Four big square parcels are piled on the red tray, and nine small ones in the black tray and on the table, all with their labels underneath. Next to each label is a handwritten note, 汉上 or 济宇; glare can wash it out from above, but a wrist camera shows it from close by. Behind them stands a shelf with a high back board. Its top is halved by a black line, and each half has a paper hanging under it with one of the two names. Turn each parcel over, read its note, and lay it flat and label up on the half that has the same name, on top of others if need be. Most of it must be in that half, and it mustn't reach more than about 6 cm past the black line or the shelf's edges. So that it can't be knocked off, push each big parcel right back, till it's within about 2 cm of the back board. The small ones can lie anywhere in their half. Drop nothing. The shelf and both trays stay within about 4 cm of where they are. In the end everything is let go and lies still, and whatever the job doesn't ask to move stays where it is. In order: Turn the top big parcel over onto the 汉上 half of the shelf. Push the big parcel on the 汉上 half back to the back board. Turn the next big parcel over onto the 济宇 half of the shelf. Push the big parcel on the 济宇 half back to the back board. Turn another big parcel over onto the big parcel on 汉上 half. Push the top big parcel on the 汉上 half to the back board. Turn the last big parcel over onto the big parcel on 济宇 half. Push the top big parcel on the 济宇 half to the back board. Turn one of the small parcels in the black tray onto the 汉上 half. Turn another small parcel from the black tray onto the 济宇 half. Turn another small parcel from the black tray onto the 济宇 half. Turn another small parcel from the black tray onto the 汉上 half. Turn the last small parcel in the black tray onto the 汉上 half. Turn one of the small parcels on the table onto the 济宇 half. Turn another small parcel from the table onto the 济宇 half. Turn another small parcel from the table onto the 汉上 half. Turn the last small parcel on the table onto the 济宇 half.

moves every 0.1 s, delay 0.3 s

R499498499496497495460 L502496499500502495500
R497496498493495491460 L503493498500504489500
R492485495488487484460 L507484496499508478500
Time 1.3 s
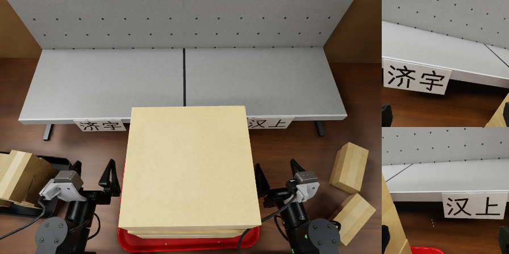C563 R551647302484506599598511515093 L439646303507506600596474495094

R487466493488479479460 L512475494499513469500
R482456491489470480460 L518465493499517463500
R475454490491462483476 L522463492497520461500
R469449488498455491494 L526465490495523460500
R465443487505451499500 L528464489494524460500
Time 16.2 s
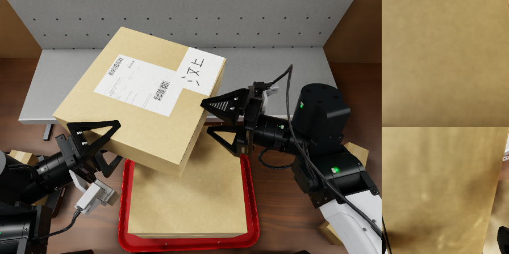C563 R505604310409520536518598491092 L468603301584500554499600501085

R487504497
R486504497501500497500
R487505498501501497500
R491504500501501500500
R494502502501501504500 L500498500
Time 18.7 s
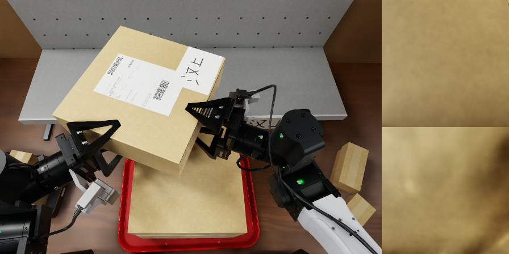C563 R496604309407501536500600497085 L467604301584500555499600501085

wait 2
L500501500499500499514
L500501500499500499510
L500502499499500499508
R500497500 L499504498499499500500
R500497500 L494505488499495500500
R500497500 L490505478499492500500
R501497501 L486505469500488500500
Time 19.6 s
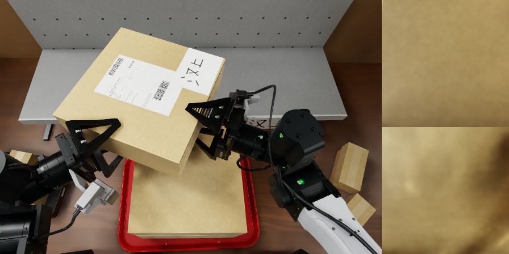C563 R496604309407502536500600495085 L468603301584500554500600500093

R503498504502502500490 L485507467500487500500
R515490511502509499490 L488509474500490500500
R526481516502514499490 L491508482500493500500
R543467521503521500490 L495512494497497499500
R552446518507524502490 L497513500495498498500
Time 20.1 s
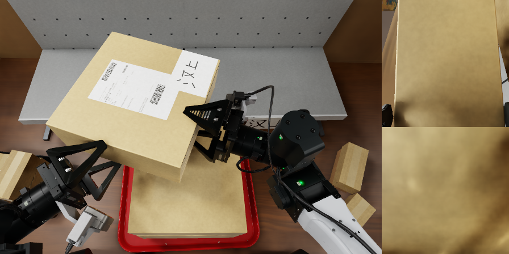C563 R495604307406501533500600494085 L463601289576499565499600503093

R559441515509526503490 L497513504495499498500
R562448515509527503490 L496512505496498499500
R563468517506527502490 L496512505496498499500
R564482519504528502490 L496512505496498499500
R562496518503527501490 L497511505497498499500
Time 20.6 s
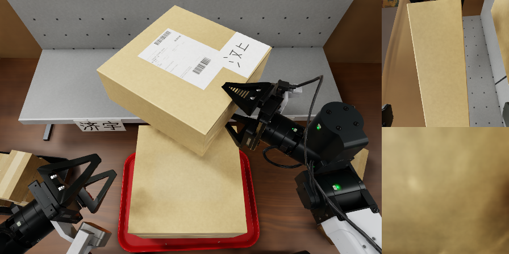C563 R515597317422505562501600493085 L462601285574498567498600505093

R561506517503526501490 L497510505
R557522515502523501490 L498508504
R555537516500522502490 L499504502
R551548515498519502490 L499502502
R548551515498518502490
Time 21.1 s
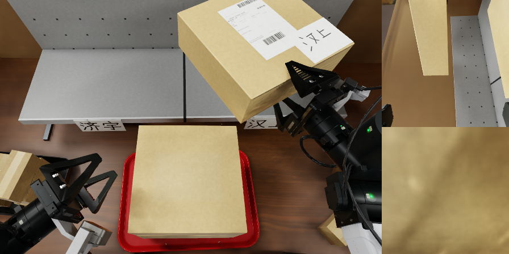C563 R543594326453502588501600498085 L462603286574499567499600501093

R544556515498516503490
R542560514497515503490
R539563512497514503490
R537564511497513503490
R529559508497510503490
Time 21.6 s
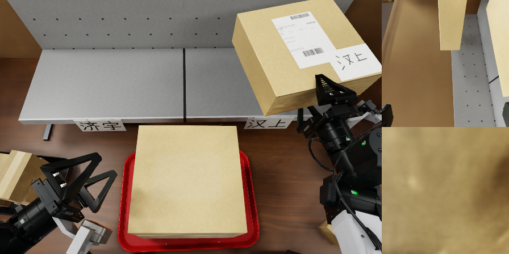C563 R565612333480500598502600501085 L461604286573500568500600501093

R521555505497507504490
R510544501497503503490
R502537498498500503490
R497526496499499503490
R496519496499498503490
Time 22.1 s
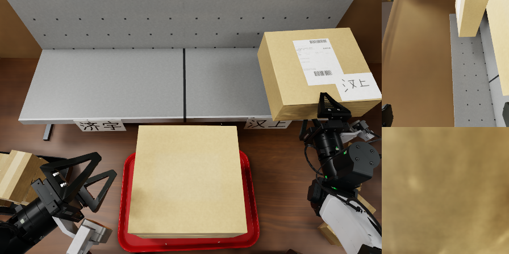C563 R579634338497501600501600499085 L461604286573500569499600501093

R496512496499498503490
R496506496500498503490
R495503496500498503490
R495503496500498503490
R495503496500498503490
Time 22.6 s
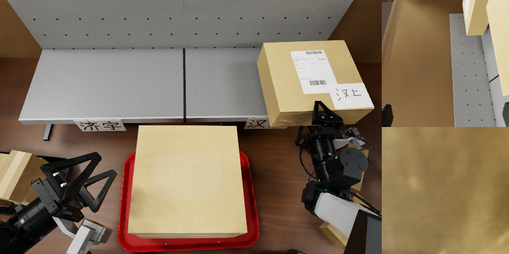C563 R580643338498502600501600498085 L461604286573500569499600501093

R495503496500498503490
R496502497500498503490
R496501498
R497500499
R498500499
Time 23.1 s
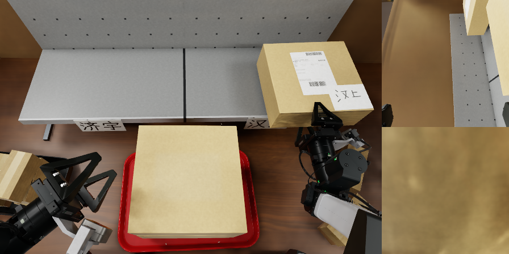C563 R580643338498502600501600498085 L461604286573500569499600501093

R498500500
R498500500
hold
hold
hold
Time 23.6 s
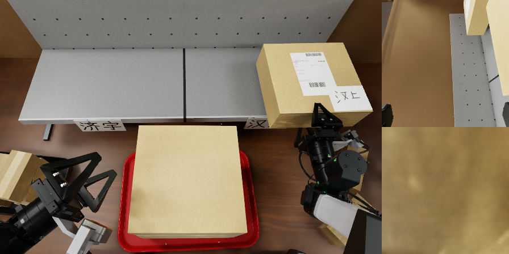C563 R580643337498502600498600498085 L461604286573500569499600501093

hold
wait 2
R500503500
R500506500
R500507500
R500509500
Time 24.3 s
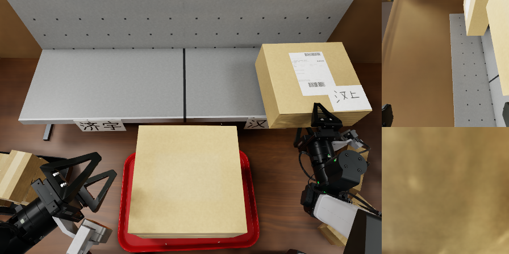C563 R579643337497501600499600498085 L461604286573500569499600501093

R500508500
R500507500
R500508500
R500508500
R500508500
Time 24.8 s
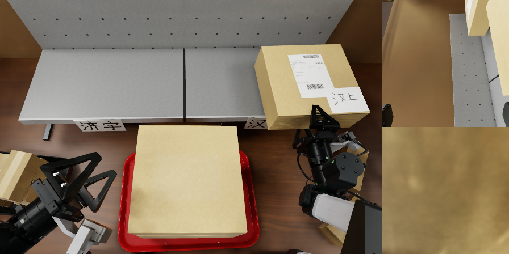C563 R579646337497501600499600499085 L461604286573500569499600501093

R500509500
R500511500
R500512500
R500514500497500500490
R500517499496501500490
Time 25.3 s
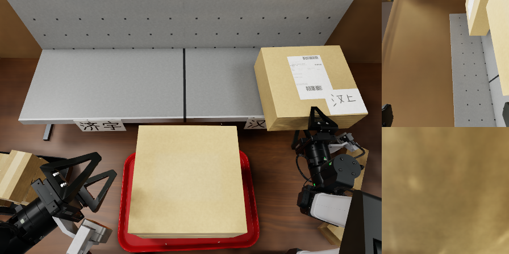C563 R579647337497499600499600500085 L461604286573500569499600501093

R500518499496501500490
R500518499495501500490
R500517499495501500490
R500500500500500500490
hold
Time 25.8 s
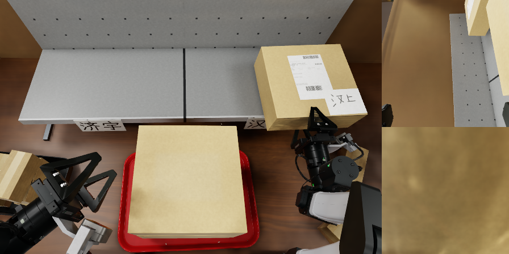C563 R579648338497497600499600503085 L461604286573500569499600501093

hold
hold
R500502500499500500514
R500502500498500500509
R500503500496500500508
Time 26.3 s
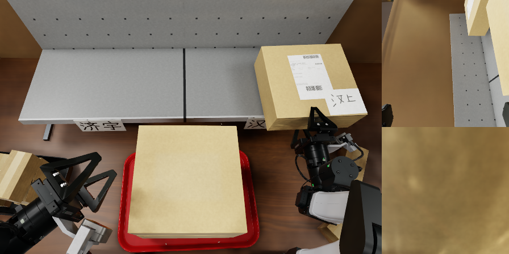C563 R579648338497496600499600504085 L461604286573500569499600501093

R500504500494500500500
R500502499491500499500
R501502498488500498500
R501501496485500497500
R501500495483500497500
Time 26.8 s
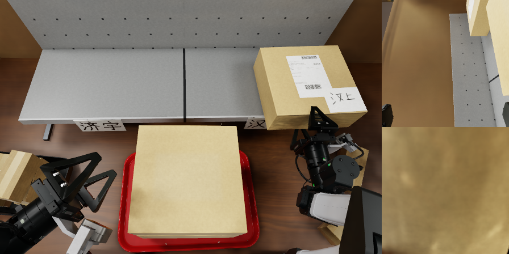C563 R579648337497501600498600499092 L461604286573500569499600501093

R502500493482500496500
R502500493483499496500
R503498491485499495500
R504497489486500495500
R504489490490500496500
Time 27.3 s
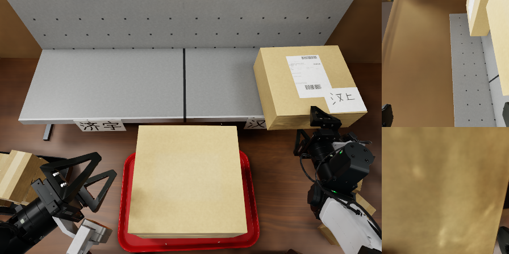C563 R579648334496525597497597475093 L461604286573500569499600501093

R506481494494500496500
R509474502498501497500
R512467509
R510471518503501498500
R506481525
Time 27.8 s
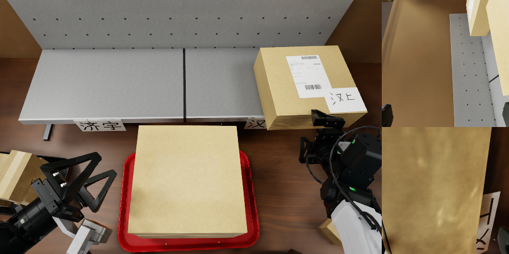C563 R579647329496543590499590457093 L461604286573500569499600501093

R503494529
R502496532
R500494533
R501494534
R502494534
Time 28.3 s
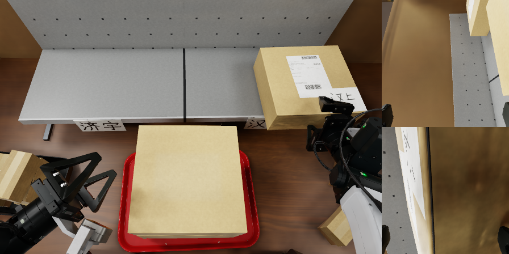C563 R582640336496541591500591459093 L461604286573500569499600501093

R503495534500503500500
R502495532500503500500
R502495530
R502495527501503499500
R502495525501503499500
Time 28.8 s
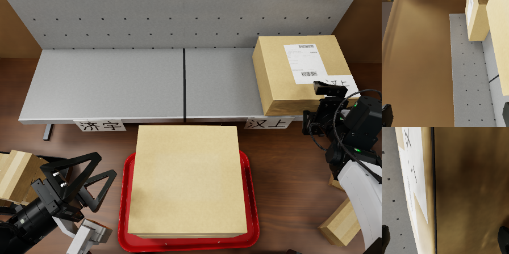C563 R581640348495541591500591458093 L461604286573500569499600501093

R502496519
R502496515
R502496511
R502496508
R502493496
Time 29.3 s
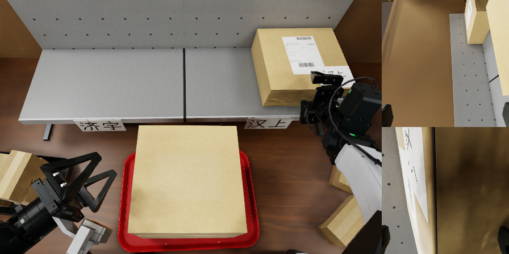C563 R581640356495541591501591459093 L461604286573500569499600501093

R503491485
R503487470
R502486457
R503495463
R501502475
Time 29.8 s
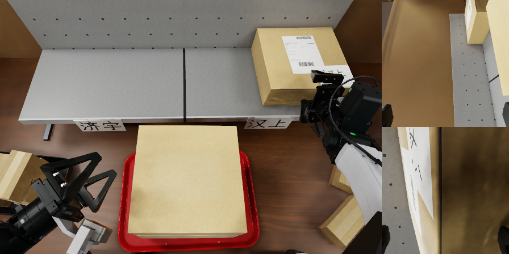C563 R581638355496541591501591459093 L461604286573500569499600501093

R499509487497499501500
R498513491496498501500
R499511493497498501500
R499511493497499500500
R499511493497499500500
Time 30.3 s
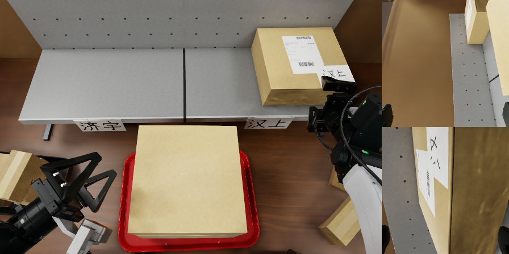C563 R582632345499538592500592462093 L461604286573500569499600501093

R498511493497499500500
R499507495
R499503497
hold
hold
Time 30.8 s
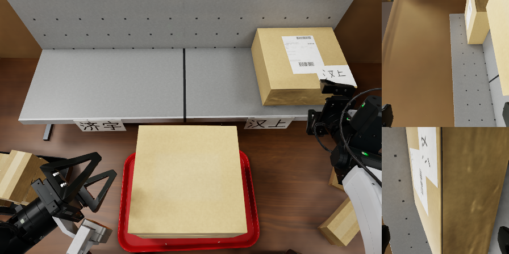C563 R582634344498540592500592460093 L461604286573500569499600501093

hold
hold
R496501495499496496460 L500499500496500496500
R492502490498491491460 L499499500491501493500
R483502480498482483460 L499498501482501485500
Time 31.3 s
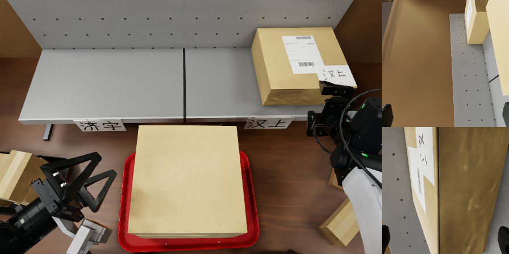C563 R582635344497541591500591459093 L461604286573500569499600501093

R476502474499475476460 L500497501475501478500
R471502470502469471460 L500495500471501474500
R469501470504465469476 L500493498469501472500
R468503469507463468494 L500495499468502471500
R467502469509462469500 L500495499467502470500
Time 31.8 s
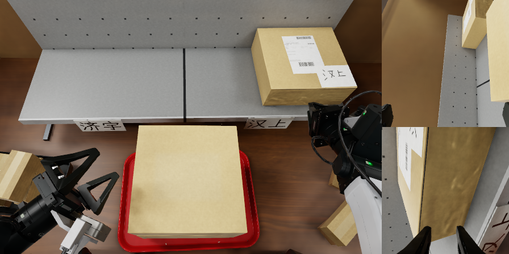C563 R576637336489547588521587456015 L461605287573502568513598484093

R466502468512461470500 L500498498467502470500
R466502468515461471500 L501499498466501470500
R466502468518461473500 L501501498466501470500
R465502467519460474500 L500503499465501470500
R465502466522461476500 L500507499465501469500
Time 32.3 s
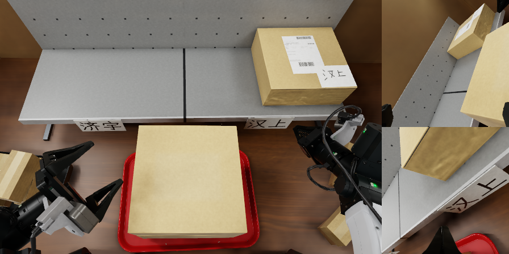C563 R564639321468551580565573480000 L461606288574503567543575449093

R465501466525461477500 L500510500465501469500
R464501465528462480500 L500514500464501469500
R465501466530462481500 L500515499464501470500
R465501465532464484500 L499516499465501470500
R465500465534465485500 L499518500464501470500
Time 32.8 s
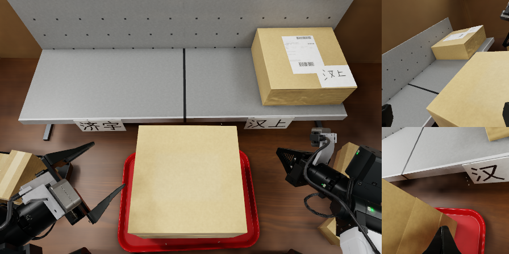C563 R551642306447548570582549529000 L461609288576505565561529427093

R464499469531469489500 L500520500464501470500
R462498473529473491500 L500520499465501471500
R463498482519481496500 L499522500464501471500
R465498489508489499500 L499522499465501471500
R472500495498497502500 L500524499465501471500
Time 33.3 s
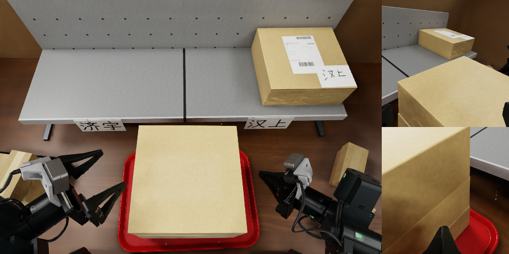C563 R538643293429536561568511573000 L460616289577506563562474426093

R481504500492503503500 L500526499465501471500
R491507504490506503500 L500527499464501471500
R496506505491506502500 L500527499464501471500
R499505505493505501500 L500529499464501472500
R500503504495503501500 L499531499464501471500
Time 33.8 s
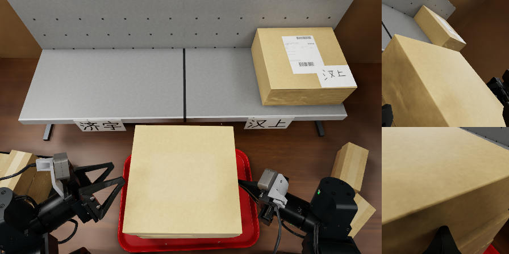C563 R525641288420529553554494584000 L460627290579507561546428448093

R500502503497502501500 L499530499466501474500
R500502502497502501500 L500528498467501475500
R500502502497502501500 L500518498477501482500
R500502502497501501500 L500509497486501488500
R500501502 L500502497493501493500
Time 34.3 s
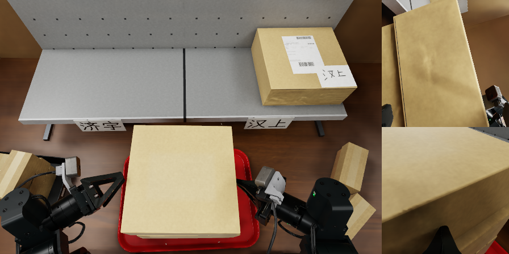C563 R525642289422530554557498582000 L459640291581507558518403487093

L501500498496502495500
L501500498498502497500
L501500497498502497500
L501500497499502498500
L501500498
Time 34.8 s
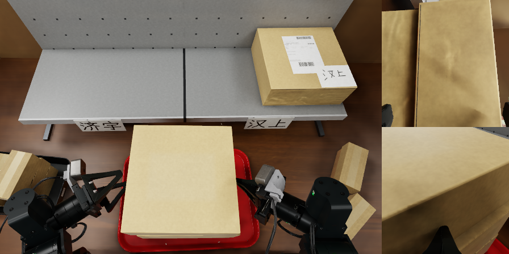C563 R525643289422531555558501582000 L459643291581507558507400501093

L500501499
hold
hold
hold
hold
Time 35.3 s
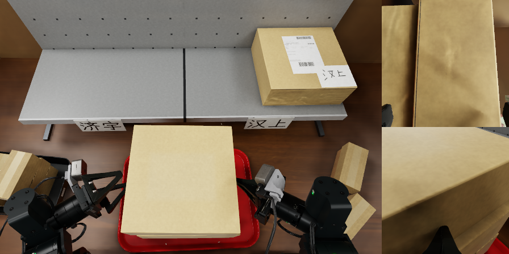C563 R525643290422531554558501582000 L459643290583506556505400503093

L500497500
L500493500
L500493501
L500491501503499502500
L500490501503499502500
L500491502503499502500
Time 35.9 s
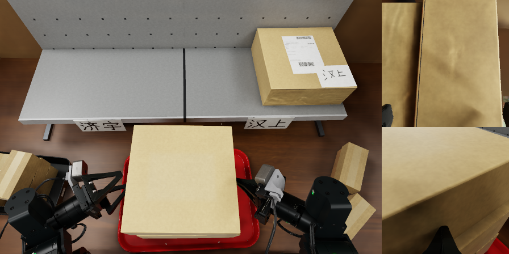C563 R525643290422531554558501582000 L459644290583506556504400505093

L499492502
L499493502
L499493502503499502500
L499493502
L499494502
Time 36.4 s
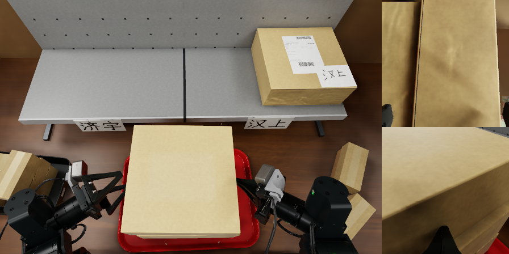C563 R525643290422531554558501582000 L459643290583506556503400505093

L499496502
L500498501
L500500501
hold
hold
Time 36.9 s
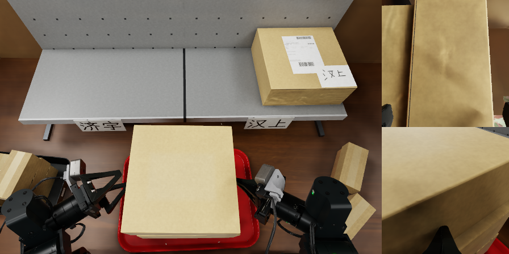C563 R525643290422531554558501582000 L459641290582506557505400503093

hold
hold
R496499500
R493499500
R488501499
R485503500498502500500
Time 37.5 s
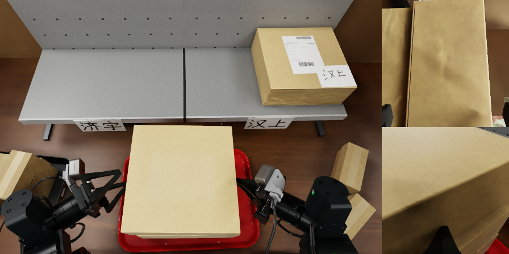C563 R525643290422531554557500582000 L459641291582506557505400502093

R484505501497504500500
R485509502495506500500
R487512503494507500500
R488515505493507500500
R494516506493507499500
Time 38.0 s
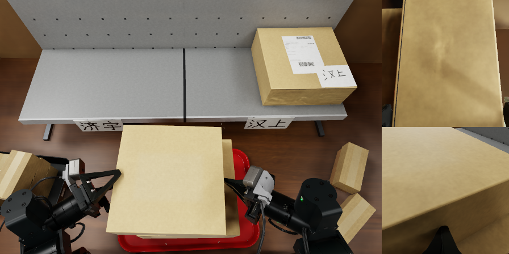C563 R517639289419528551553496585000 L459641291582506557505400502093

R499517505493507499500
R502515504494506499500
R503514503495505499500
R503514502495504499500
R503514501496504499500
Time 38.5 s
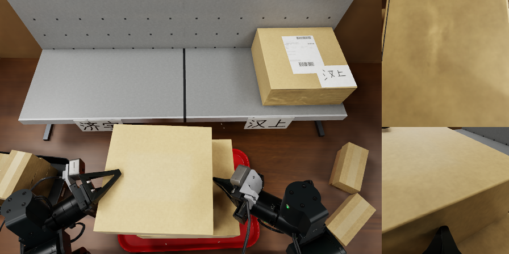C563 R512639289420529553554497584000 L459641291582506557505400502093

R503513501496503500500 L500501500499501500460
R502510501497503500500 L500501500499500500460
R502505500 L500499499501501500460
R501502500 L501498499501501500460
L501499499501501500460
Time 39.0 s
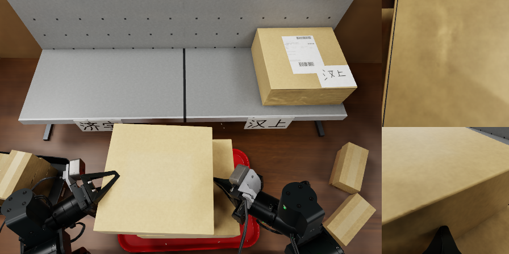C563 R512642289422531554557499582000 L459642291582506557505400504082

hold
hold
hold
hold
hold
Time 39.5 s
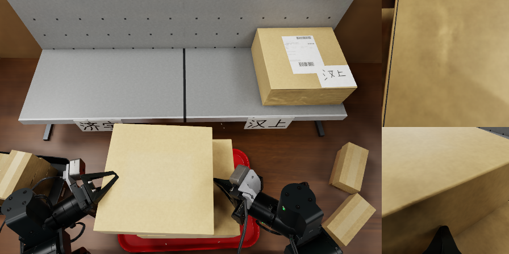C563 R512643289422531555558501582000 L459642291582506557505400504081

hold
R508500500 L501495499
R517500501 L501491499
R532500500 L501473499
R540498497501495500500 L501455499502500501490
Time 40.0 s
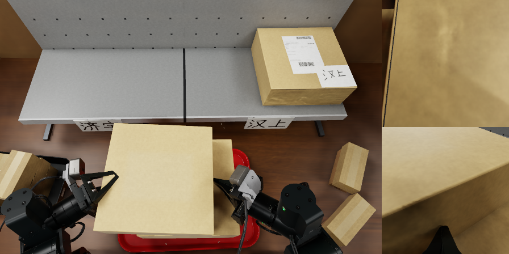C563 R512643289422531555558500581000 L459641291582506557505400503081

R537491493504491501500 L502431501514501510490
R527479491509487502500 L503417502524502517490
R509463492514485502500 L504413503535503525490
R498455495516485501500 L505415504541503530490
R493448496514488501500 L505423505545503533490
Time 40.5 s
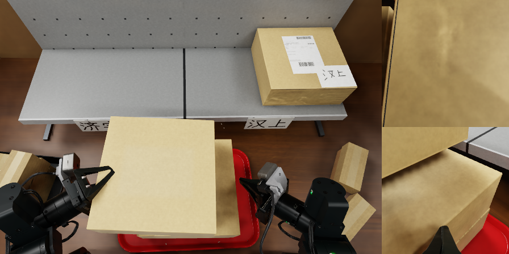C563 R531650291430540559567510573000 L459629291582507557507400502081

R494446498510492501500 L505428505549502535490
R494446499508494501500 L504439505550502536490
R494447500507495501500 L504446505550502536490
R494449499505496502500 L504458505551502535490
R494449498504496502500 L504468505552502535490
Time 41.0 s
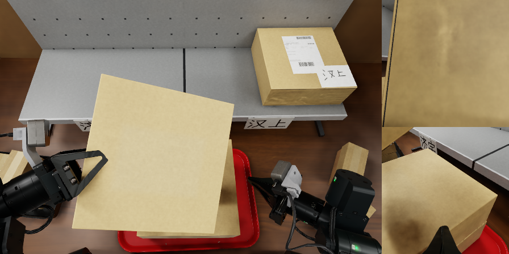C563 R532637289424535555559504580000 L462597291584508554537419454081

R494450498502496502500 L505480504551501535490
R494450498502497502500 L505484504552501535490
R494451499502497502500 L504491504552501535490
R495451498502498502500 L503495504553501535490
R495453499 L504504504553501534490
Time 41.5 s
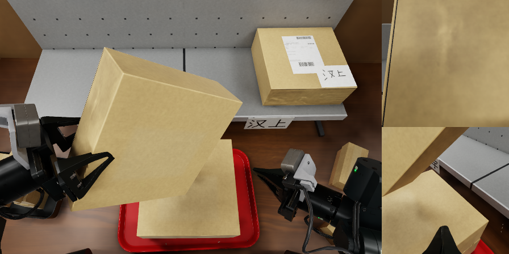C563 R531620289423534554557501582000 L465586293584509554554477419081

R496453499501498501500 L504515504552501534490
R496454499 L504526505549500533490
R496454500 L503527505550499533490
R496455499 L503526504551499533490
R496455499501499501500 L503526504552498533490
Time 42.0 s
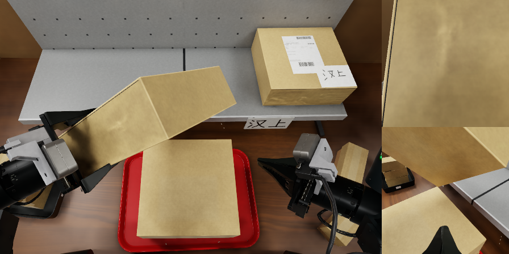C563 R529604288421533552555501583000 L468589295584507554545548424081

R497455499 L503527505552498533490
R497456499 L503527506551497533490
R496457499502499500500 L503526506551496533490
R496457499 L502525507552496532490
R497466499 L500518506543495527490
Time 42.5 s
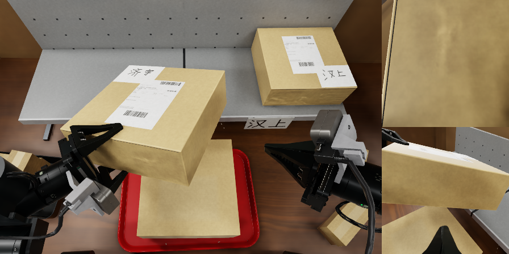C563 R527587288420533551554501584000 L471603296584504554515594469081

R498474499501499501500 L499513506534495521490
R499484499 L498503504523495514490
R499489499 L497496503515496508490
R499492498 L496494502510496505490
R499493497 L496494502507496503490
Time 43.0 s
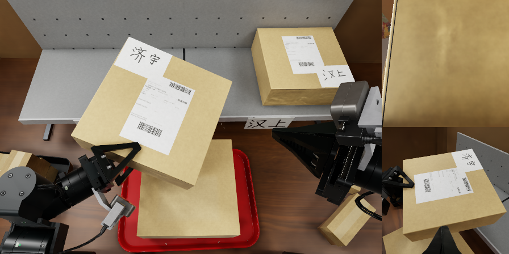C563 R526575288420532551553500585000 L473614297584502555485597518081

R499492497 L496494502506496502490
R499493497 L496494502505496501490
R499494497 L497495502504497501490
R499496498 L498497502502498501490
R499497499 L499498502
